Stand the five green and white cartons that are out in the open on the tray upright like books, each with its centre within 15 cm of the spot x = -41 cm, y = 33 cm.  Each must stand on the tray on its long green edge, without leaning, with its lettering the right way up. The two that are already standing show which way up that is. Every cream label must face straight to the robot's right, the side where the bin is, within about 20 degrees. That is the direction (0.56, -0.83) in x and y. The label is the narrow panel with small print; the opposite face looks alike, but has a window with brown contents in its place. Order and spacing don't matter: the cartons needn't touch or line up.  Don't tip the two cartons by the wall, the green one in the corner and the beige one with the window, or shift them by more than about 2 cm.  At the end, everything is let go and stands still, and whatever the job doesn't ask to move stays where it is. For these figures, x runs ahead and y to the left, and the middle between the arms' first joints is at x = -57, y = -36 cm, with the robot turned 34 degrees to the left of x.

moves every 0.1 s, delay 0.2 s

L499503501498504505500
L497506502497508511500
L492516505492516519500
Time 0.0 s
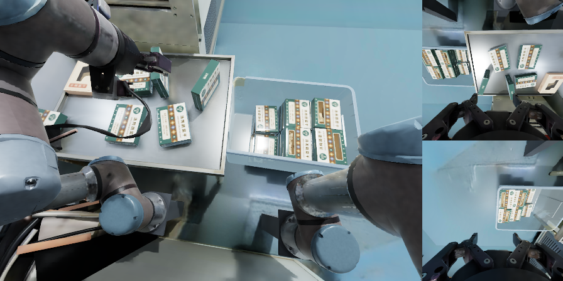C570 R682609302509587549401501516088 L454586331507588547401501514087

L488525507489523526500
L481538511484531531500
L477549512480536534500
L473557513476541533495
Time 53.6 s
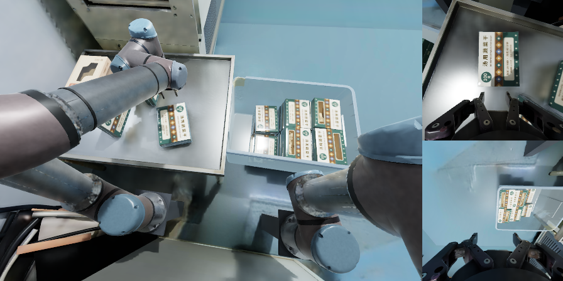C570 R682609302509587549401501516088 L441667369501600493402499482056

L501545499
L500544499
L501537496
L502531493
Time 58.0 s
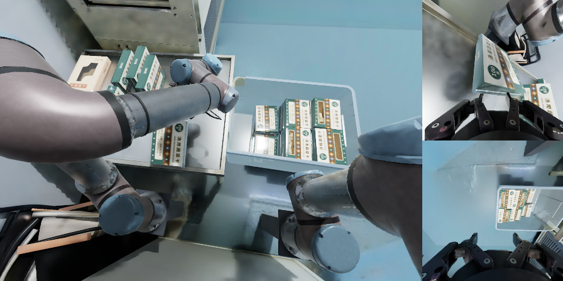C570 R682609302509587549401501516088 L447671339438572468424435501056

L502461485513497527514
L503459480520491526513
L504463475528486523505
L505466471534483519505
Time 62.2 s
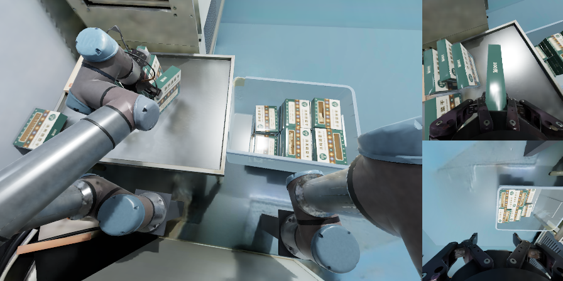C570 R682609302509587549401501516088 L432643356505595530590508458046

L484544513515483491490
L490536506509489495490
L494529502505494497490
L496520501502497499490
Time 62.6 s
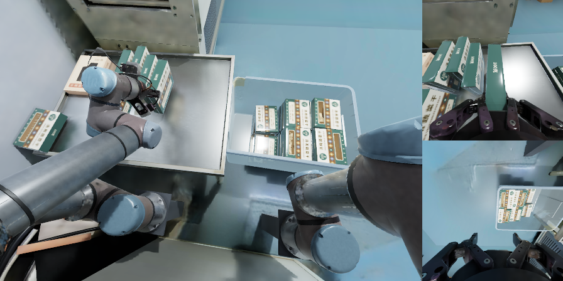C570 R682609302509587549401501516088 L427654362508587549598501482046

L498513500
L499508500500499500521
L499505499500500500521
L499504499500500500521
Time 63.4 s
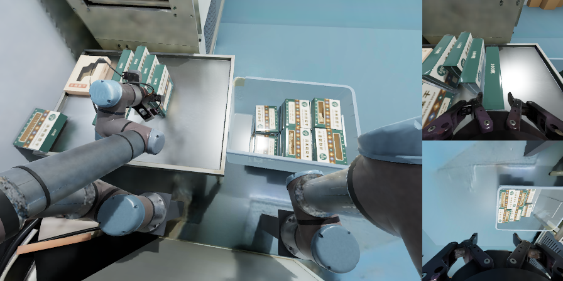C570 R682609302509587549401501516088 L426660363508585553599500485067

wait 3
L500490498
L499481495
L500465491496500500500
L501453488493499501500
L508444485481499503521
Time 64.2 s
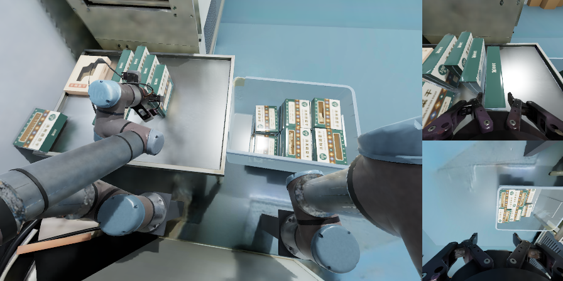C570 R682609302509587549401501516088 L425658362508585552599500485066

L515438484471499505521
L525440486463499506521
L532443489459500506521
L533453492462500505506
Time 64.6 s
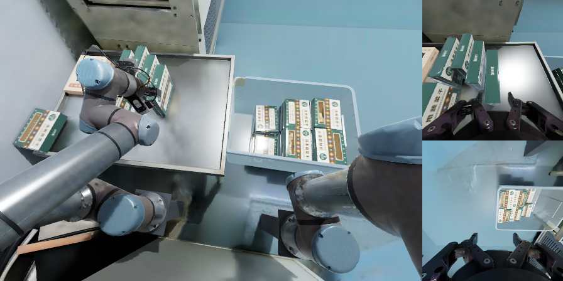C570 R682609302509587549401501516088 L426649360506590544599500486067

L532464496466501504500
L523476498476501503500
L515485499485500502500
L509492500492500501500
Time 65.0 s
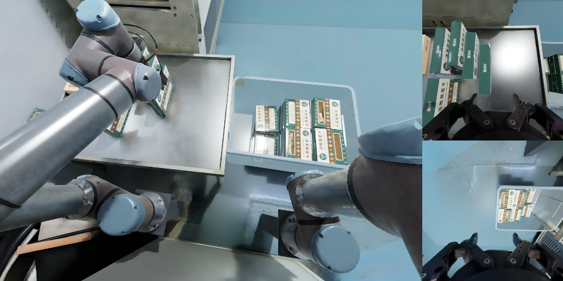C570 R682609302509587549401501516088 L434636357501599510599500486087

L505496500496500500500
L503498500
L502498500
hold
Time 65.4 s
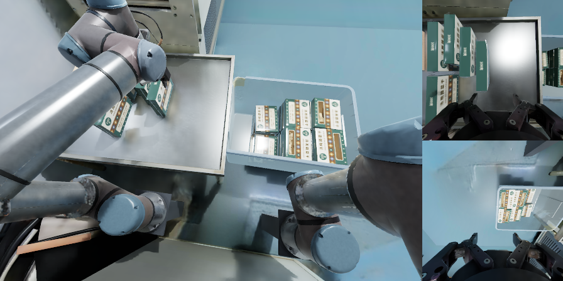C570 R682609302509587549401501516088 L437633357500600500599500486087

hold
hold
hold
hold
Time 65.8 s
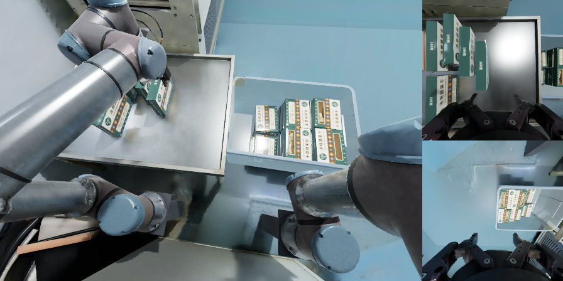C570 R682609302509587549401501516088 L437633357500600499599499486087

hold
hold
hold
hold
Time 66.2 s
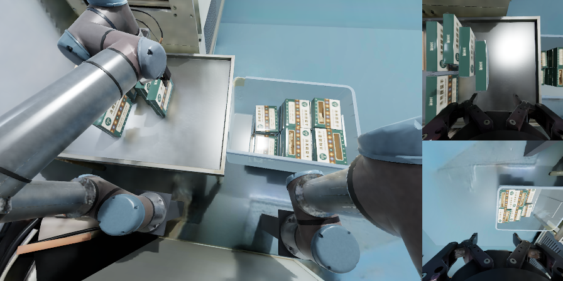C570 R682609302509587549401501516088 L437633357501600500599499485087

hold
hold
hold
hold
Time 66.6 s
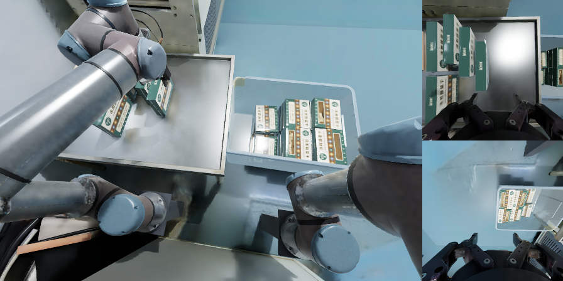C570 R682609302509587549401501516088 L437633357501600500599499485087

hold
hold
hold
hold
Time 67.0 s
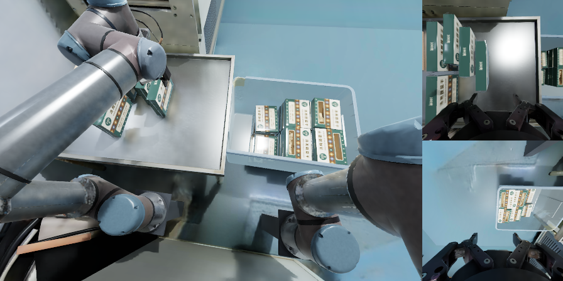C570 R682609302509587549401501516088 L437633357500600500599499485087

done
